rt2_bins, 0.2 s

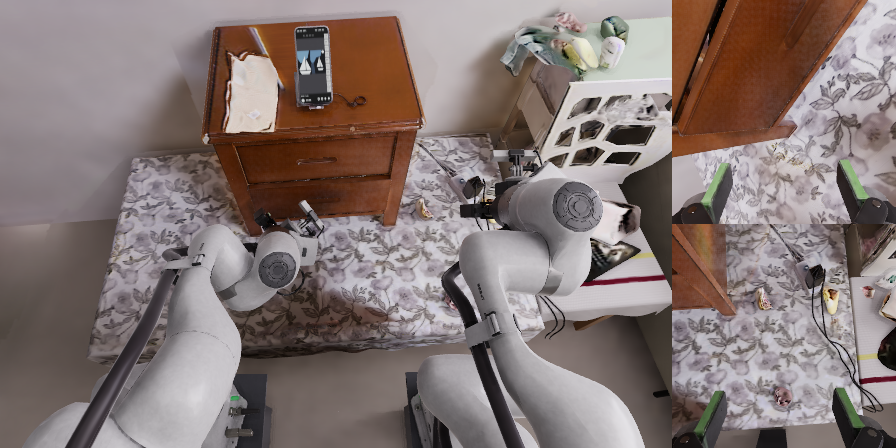R 351 -363 418, 50 -2 -86, 1 -100 3, 91. L 404 128 244, 65 14 -75, -54 -60 -59, 91. Camera -104 -31 1187, 48 1 -87, -1 -100 -1

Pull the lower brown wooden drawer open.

0 128 128 128 128 128 128 0 138 107 110 148 116 114 0
